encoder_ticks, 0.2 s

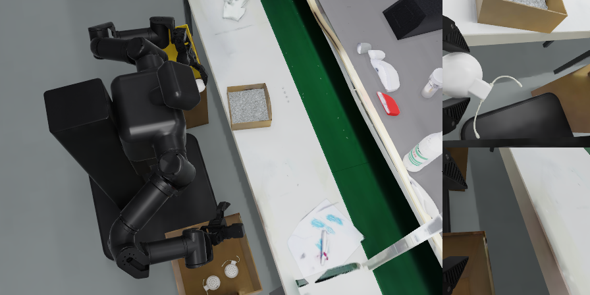R joints 73 -29 -35 -132 -67 37 17, 167 -316 -22, 49 46 -74, -2 -84 -54, 93. L joints 54 38 37 -126 -13 -22 -71, 191 293 37, 20 -52 -83, -93 16 -33, 66. Camera 14 -705 1721, 11 37 -92, 96 -28 0
2877,1717,1651,548,1286,2471,2240,93,2665,2475,2468,610,1896,1800,1239,66

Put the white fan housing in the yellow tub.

2896,1729,1650,563,1320,2462,2221,93,2682,2461,2501,646,1902,1805,1233,40
